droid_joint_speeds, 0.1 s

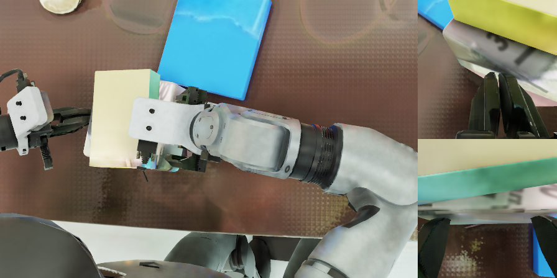R joints -70 -37 42 -29 64 71 11, 216 50 97, 9 68 -73, 99 -13 0, 70. L joints 2 75 19 -21 -39 31 -64, 229 186 104, 29 -69 -67, -92 -40 1, 3. Camera 149 -198 721, 8 30 -95, 7 -95 -30

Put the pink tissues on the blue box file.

[-0.05, -0.19, 0.10, 0.20, -0.27, -0.29, 0.41, 0.15, -0.56, 0.01, -0.50, 0.15, -0.03, 0.08, 0.11, 0.95]
